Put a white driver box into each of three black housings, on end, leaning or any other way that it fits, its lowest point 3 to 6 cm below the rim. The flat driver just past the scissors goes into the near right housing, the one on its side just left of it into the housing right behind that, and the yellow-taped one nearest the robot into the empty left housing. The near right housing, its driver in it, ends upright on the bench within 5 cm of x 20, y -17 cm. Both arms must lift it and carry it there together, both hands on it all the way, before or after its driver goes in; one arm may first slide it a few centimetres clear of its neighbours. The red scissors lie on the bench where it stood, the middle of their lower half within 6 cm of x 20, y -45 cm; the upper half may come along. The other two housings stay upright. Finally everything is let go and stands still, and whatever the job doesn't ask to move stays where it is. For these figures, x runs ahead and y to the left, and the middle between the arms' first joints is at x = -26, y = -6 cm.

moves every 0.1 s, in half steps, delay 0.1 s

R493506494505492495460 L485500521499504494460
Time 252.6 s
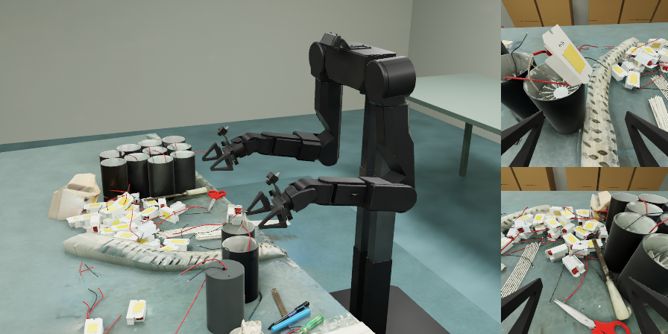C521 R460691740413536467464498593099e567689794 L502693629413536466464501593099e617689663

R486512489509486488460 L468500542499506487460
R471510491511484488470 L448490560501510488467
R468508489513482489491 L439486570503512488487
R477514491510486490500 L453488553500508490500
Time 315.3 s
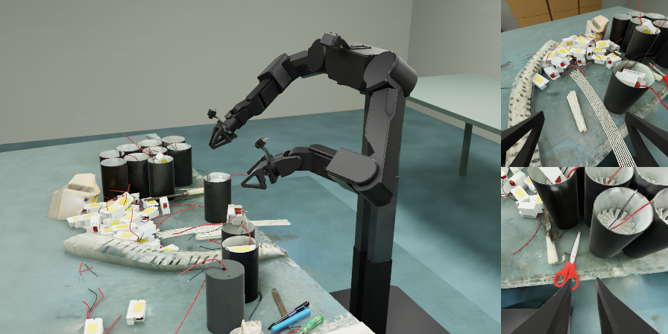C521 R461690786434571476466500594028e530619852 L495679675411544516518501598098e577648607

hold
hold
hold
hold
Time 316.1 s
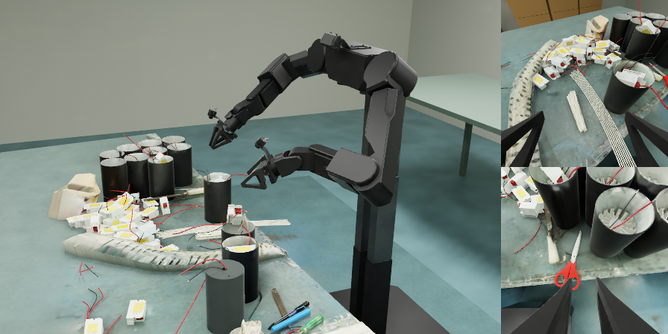C521 R461690786434571476465500594028e530619852 L495679675411544516518501598098e577648607

hold
hold
hold
hold
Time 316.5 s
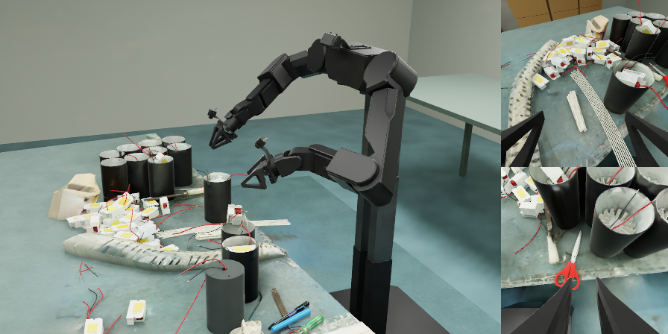C521 R461690786434571476465500594028e530619852 L495679675411544516518501598098e577648607

done
